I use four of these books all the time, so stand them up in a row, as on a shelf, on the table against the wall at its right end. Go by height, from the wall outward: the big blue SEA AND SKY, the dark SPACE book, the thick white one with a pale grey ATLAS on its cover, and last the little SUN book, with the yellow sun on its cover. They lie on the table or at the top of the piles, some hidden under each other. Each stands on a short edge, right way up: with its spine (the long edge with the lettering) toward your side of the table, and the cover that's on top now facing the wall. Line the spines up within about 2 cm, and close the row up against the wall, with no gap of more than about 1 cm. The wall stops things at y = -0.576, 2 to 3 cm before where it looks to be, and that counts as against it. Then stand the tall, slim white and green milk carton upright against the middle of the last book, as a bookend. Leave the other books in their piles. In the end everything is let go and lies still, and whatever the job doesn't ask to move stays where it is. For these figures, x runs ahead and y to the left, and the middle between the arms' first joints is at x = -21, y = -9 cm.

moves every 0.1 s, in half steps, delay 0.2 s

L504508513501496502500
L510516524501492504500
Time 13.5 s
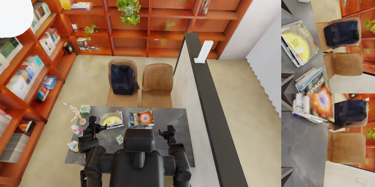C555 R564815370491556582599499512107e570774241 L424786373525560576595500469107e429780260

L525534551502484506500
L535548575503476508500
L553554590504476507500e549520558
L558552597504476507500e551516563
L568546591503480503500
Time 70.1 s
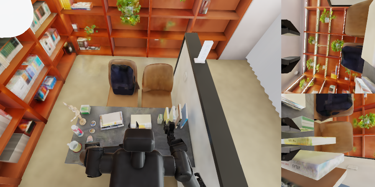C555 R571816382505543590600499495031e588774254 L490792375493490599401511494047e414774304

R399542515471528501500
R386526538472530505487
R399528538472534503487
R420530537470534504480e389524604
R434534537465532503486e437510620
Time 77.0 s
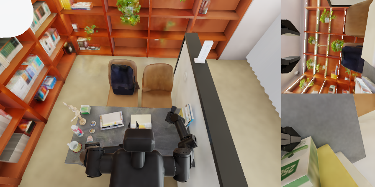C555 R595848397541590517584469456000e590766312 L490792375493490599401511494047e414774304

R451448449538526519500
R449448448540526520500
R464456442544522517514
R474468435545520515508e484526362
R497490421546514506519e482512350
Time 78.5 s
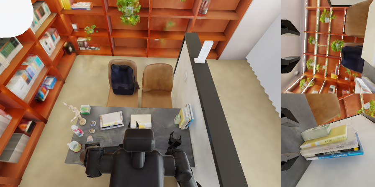C555 R593829361542523588588511455059e586772245 L490792375493490599401511494047e414774304

R500484500499494479500
R500490500499498490500
hold
hold
hold
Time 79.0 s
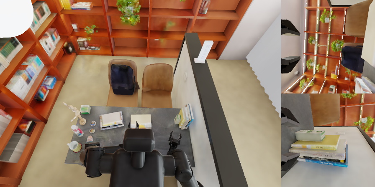C555 R591824361539516591592496461059e589770245 L490792375493490599401511494047e414774304

hold
hold
hold
hold
hold
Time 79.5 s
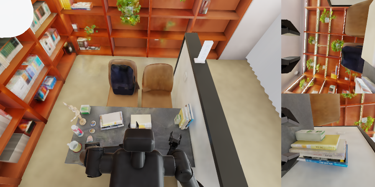C555 R592824361539516591592496461059e589770244 L490792375493490599401511494047e414774304

hold
hold
hold
hold
hold
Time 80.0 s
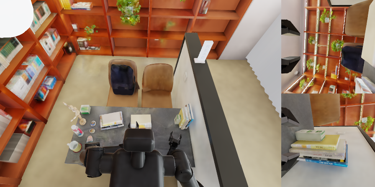C555 R592824361539516591592496461059e589770244 L490792375493490599401511494047e414774304

hold
hold
hold
hold
hold
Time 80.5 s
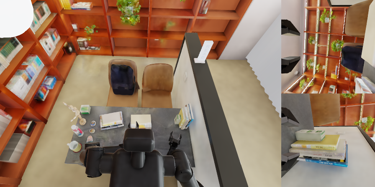C555 R592824361539516591592496461059e589770244 L490792375493490599401511494047e414774304

done
